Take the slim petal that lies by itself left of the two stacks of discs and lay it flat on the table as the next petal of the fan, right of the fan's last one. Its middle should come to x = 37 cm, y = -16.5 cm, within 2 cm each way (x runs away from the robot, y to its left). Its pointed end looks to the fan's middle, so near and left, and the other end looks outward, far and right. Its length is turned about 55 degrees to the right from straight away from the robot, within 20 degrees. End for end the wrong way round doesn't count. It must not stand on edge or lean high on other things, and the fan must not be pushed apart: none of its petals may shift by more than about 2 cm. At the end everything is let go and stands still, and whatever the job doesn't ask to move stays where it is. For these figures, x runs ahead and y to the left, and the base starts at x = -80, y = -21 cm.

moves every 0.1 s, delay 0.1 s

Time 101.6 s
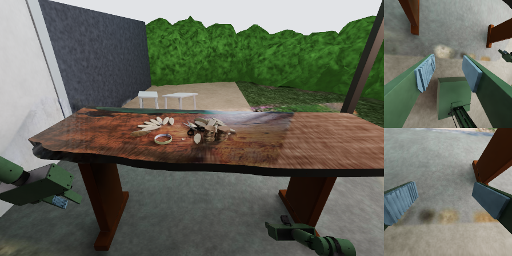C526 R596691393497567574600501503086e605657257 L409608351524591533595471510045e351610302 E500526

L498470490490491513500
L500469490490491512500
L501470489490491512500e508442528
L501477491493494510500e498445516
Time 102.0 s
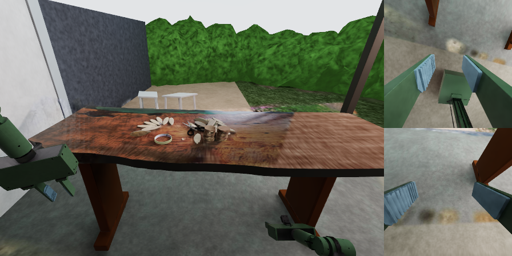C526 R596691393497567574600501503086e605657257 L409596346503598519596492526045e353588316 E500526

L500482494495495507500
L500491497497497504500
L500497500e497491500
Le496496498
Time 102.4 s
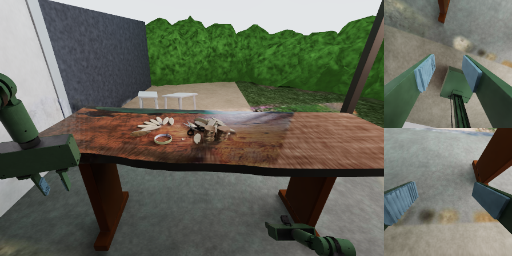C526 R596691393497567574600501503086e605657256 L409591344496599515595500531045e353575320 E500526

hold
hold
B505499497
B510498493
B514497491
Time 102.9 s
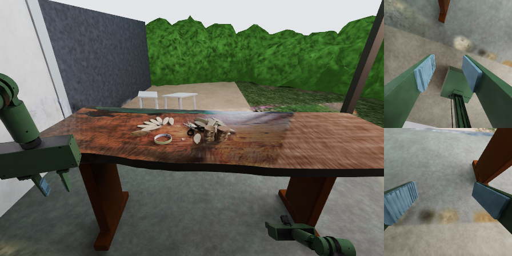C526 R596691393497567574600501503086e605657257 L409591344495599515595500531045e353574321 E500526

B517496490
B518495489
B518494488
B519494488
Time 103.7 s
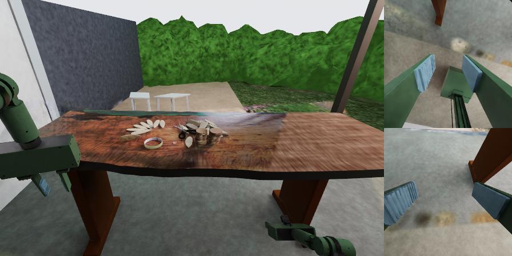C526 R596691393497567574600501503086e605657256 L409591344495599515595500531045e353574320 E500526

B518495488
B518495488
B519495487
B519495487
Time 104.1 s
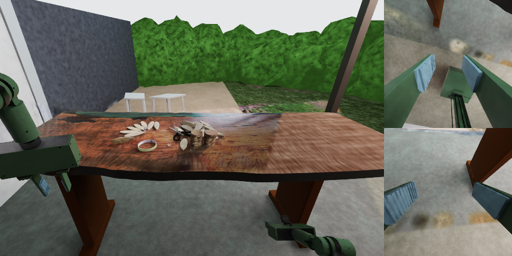C526 R596691393497567574600501503086e605657256 L409591344495599515595500531045e353574320 E500526

B519495488
B519494488
B518494488
B518494488
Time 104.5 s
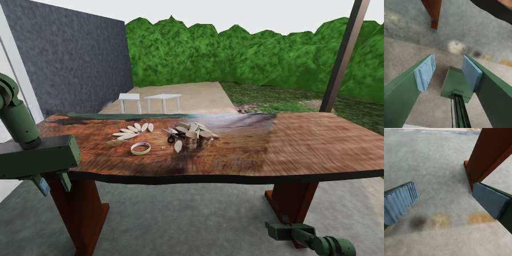C526 R596691393497567574600501503086e605657256 L409591344495599515595500531045e353574320 E500526

B518495488
B519495488
B519495488
B519495488
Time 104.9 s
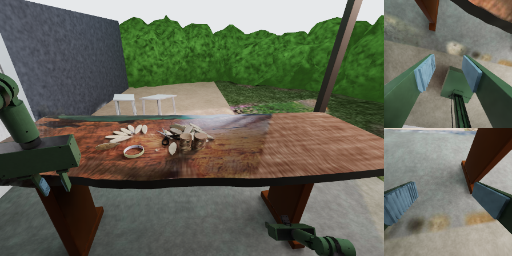C526 R596691393497567574600501503086e605657256 L409591344495599515595500531045e353574320 E500526

B519495488
B518495488
B518495488
B518495488
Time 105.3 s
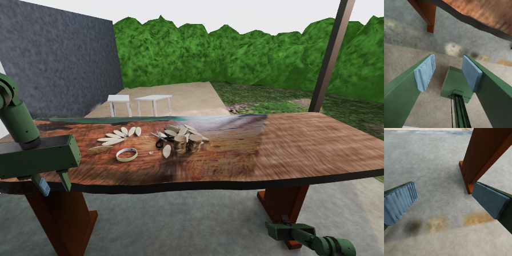C526 R596691393497567574600501503086e605657256 L409591344495599515595500531045e353574320 E500526

B519495488
B519495488
B519495488
B519495488
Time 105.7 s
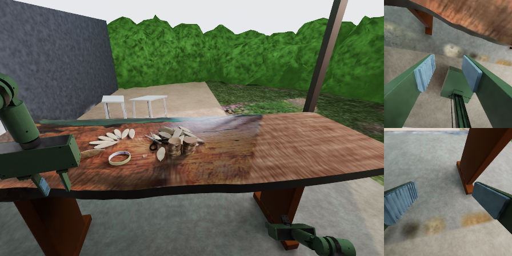C526 R596691393497567574600501503086e605657256 L409591344495599515595500531045e353574320 E500526

B519495488
B519495488
B519495488
B518494488
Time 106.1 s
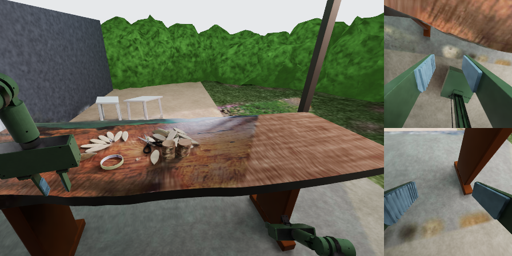C526 R596691393497567574600501503086e605657256 L409591344495599515595500531045e353574320 E500526

B518494488
B518495488
B519495488
B519495488
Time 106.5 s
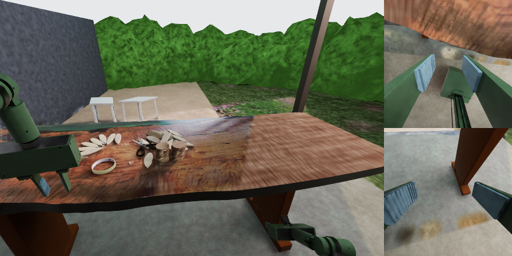C526 R596691393497567574600501503086e605657256 L409591344495599515595500531045e353574320 E500526

B519495488
B519495488
B519495488
B519495488
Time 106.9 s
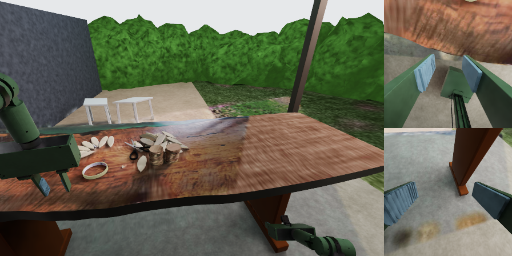C526 R596691393497567574600501503086e605657256 L409591344495599515595500531045e353574320 E500526

B519495488
B519495488
B518495488
B518495488
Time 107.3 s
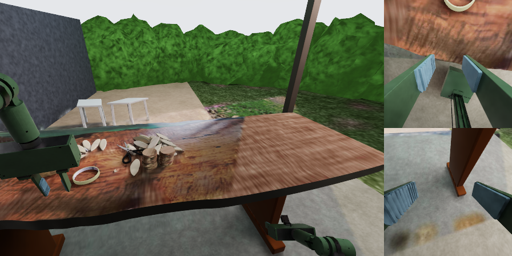C526 R596691393497567574600501503086e605657256 L409591344495599515595500531045e353574320 E500526

B518495487
B519495488
B519495488
B519495488
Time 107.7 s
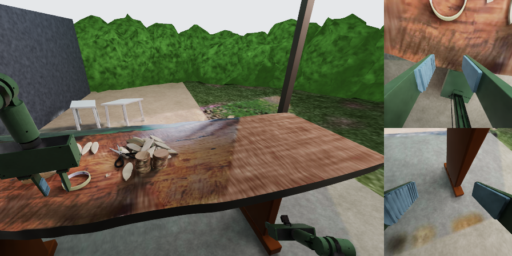C526 R596691393497567574600501503086e605657256 L409591344495599515595500531045e353574320 E500526

B519495488
B519495488
B519495488
B519495488
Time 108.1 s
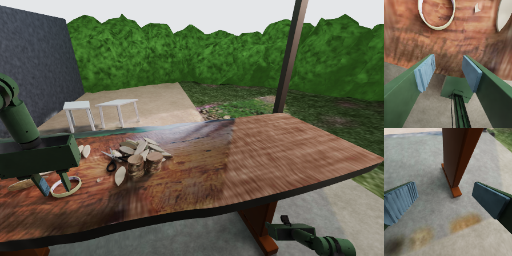C526 R596691393497567574600501503086e605657256 L409591344495599515595500531045e353574320 E500526

B519495488
B519495487
B519495487
B519495488
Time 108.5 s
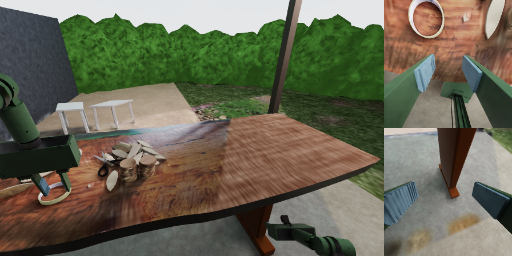C526 R596691393497567574600501503086e605657256 L409591344495599515595500531045e353574320 E500526

B519495488
B518495488
B518495488
B518495488
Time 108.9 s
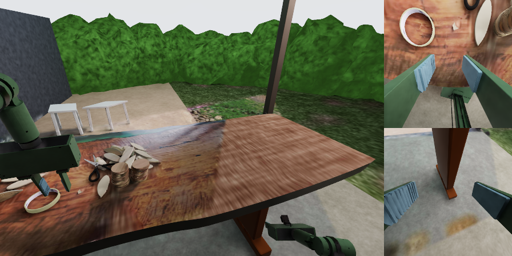C526 R596691393497567574600501503086e605657257 L409591344495599515595500531045e353574320 E500526

B519495488
B519495488
B519495488
B514496491
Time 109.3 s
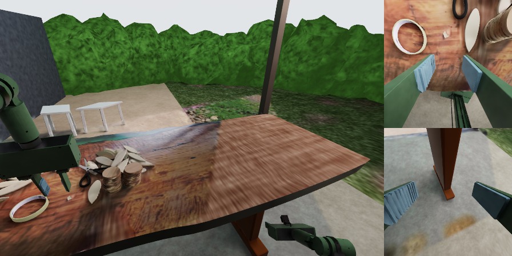C526 R596691393497567574600501503086e605657256 L409591344495599515595500531045e352574319 E500526

B509497494
B505499497
hold
hold
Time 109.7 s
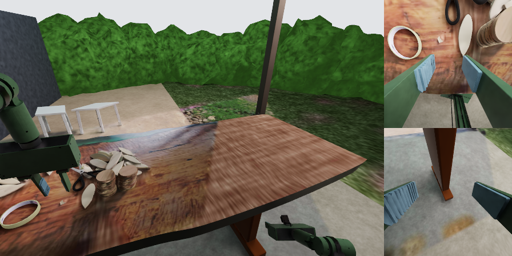C526 R596691393497567574600501503086e605657256 L409591344495599515595500531045e353574320 E500526

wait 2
L506510506497502499500e500502499
L517532519491504497500e501506500
L521550529488505496500e502509500
L515544524491503497500e502507500
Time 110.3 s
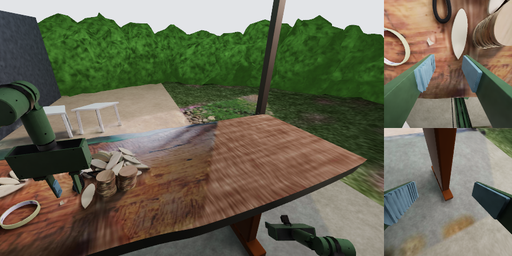C526 R596691393497567574600501503086e605657256 L414600350499600506596499526045e353575320 E500526

L505519510496501499500e501503500
L500503502
hold
hold
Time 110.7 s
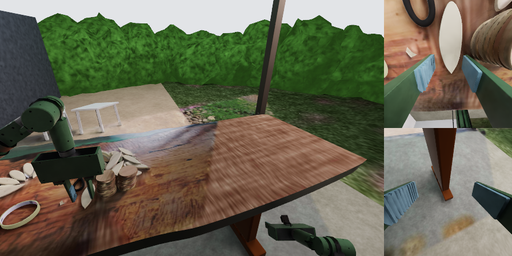C526 R596691393497567574600501503086e605657256 L416609354501600500597499525045e353577320 E500526

hold
L501501500
L501503500
L500504501500499500500
L500503501
L501503500
L501503501
L500503501
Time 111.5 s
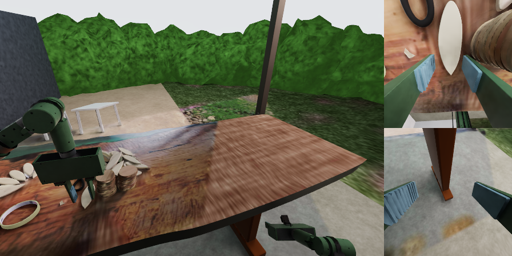C526 R596691393497567574600501503086e605657256 L416610355501600500597499525045e353578320 E500526

L500503500
L500504500
L500504500
L500504500
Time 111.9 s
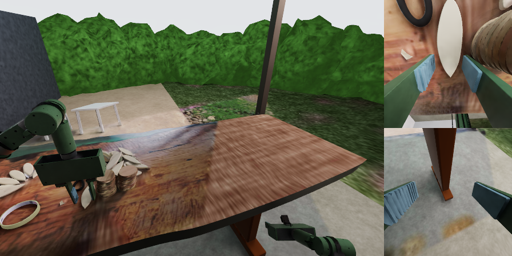C526 R596691393497567574600501503086e605657256 L416611355501600500597499525045e353579320 E500526

L500504500
L500503500
L500503500
L501504500
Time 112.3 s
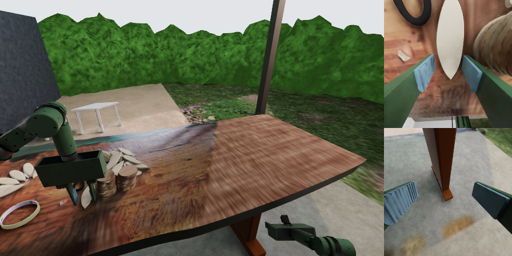C526 R596691393497567574600501503086e605657256 L416613355501600500597499526045e353580319 E500526

L500504500
L500500500
L500500500
L500501500
L500499500
L500498500
L501498499
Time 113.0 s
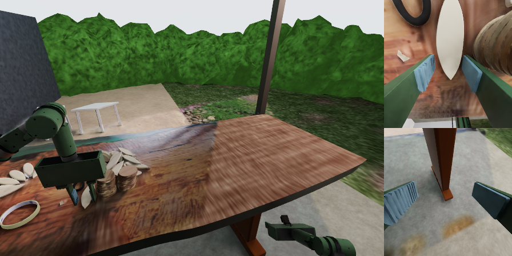C526 R596691393497567574600501503086e605657256 L416613355501600501597499525045e353580319 E500526

hold
L500500500500500500467
L500500500500500500467
L500500500500500500479
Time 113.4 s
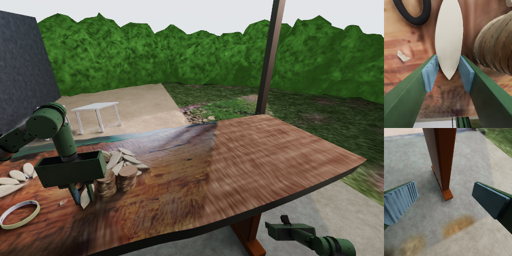C526 R596691393497567574600501503086e605657256 L416613355501600501597499525033e353580319 E500526

L500500500500500500480
L500500500500500500479
L499494500
L499487500
L491481498500508500490
L483477495500516500490
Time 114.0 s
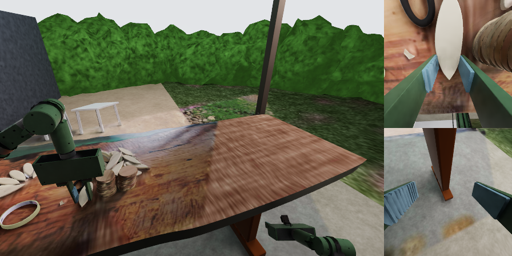C526 R596691393497567574600501503086e605657256 L415609354500600500597500522033e352578319 E500526

L481478495500517500490
L483481496500517500490
L491490498500509500490
L498497500
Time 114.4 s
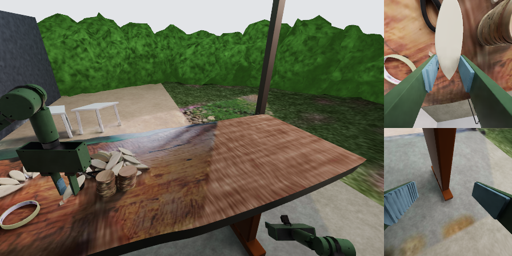C526 R596691393497567574600501503086e605657256 L408601353500600500600500499033e349573317 E500526

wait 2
L500500502e500500500
L499498508501501500490e501500501
L497496516502503499490e503501502
L495495523503503498490e504501502
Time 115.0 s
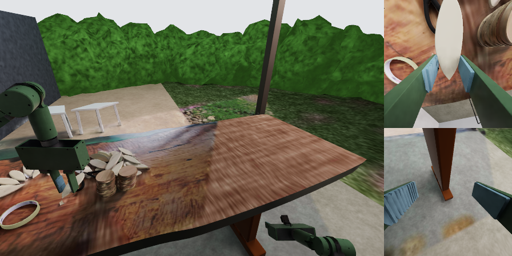C526 R596691393497567574600501503086e605657256 L407600356501600501600499495033e349572318 E500526

L493495529503503498490e505500503
L490494534503504499490e507500505
L487494537503505499490e509500506
L484494538503506499490e509500506
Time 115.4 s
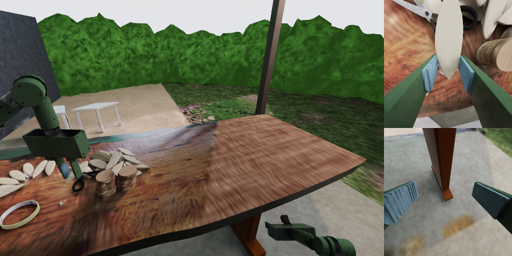C526 R596691393497567574600501503086e605657256 L403598368503600505599498490033e351572319 E500526

L480496539503506499490e509500506
L478498537503506500490e510500506
L476500534502507501490e511500506
L474502531501507501490e512500507
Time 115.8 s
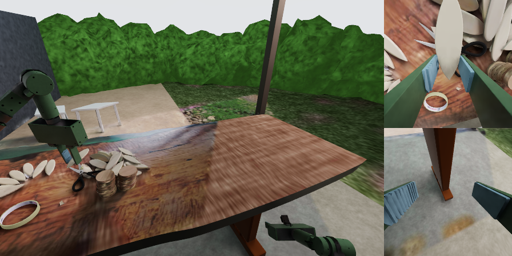C526 R596691393497567574600501503086e605657256 L394596385504600509598498479033e355572322 E500526

L472505528500507502490e511500506
L472507524499507502490e511499506
L474509519498508502490e511499506
L476511514497508502490e510500505
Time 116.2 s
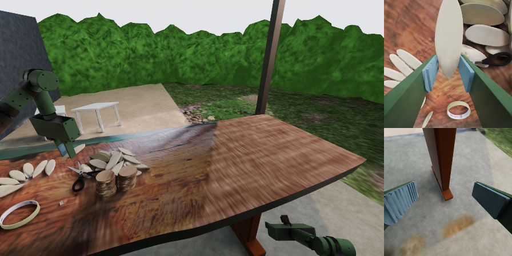C526 R596691393497567574600501503086e605657256 L382599396502600508594500467033e360572324 E500526

L478512510497507501490e509500505
L480512507497507501490e508500504
L484511505497506501490e508499504
L487510503497505501490e506499503
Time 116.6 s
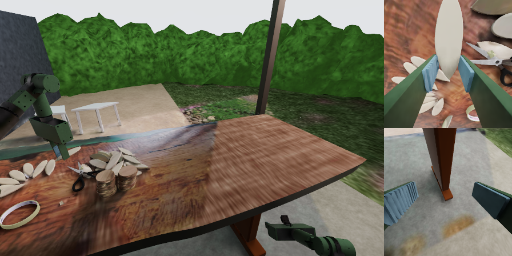C526 R596691393497567574600501503086e605657256 L371604400501600503590500456033e364572326 E500526

L491507501497504501490e505499502
L495504500e503499501
Le501500500
hold
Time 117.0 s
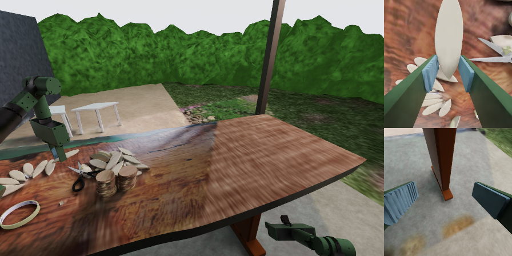C526 R596691393497567574600501503086e605657256 L369606401500600500588500453033e365572327 E500526

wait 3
L500501500
L501503501
L502504501
L502503501
L501503501
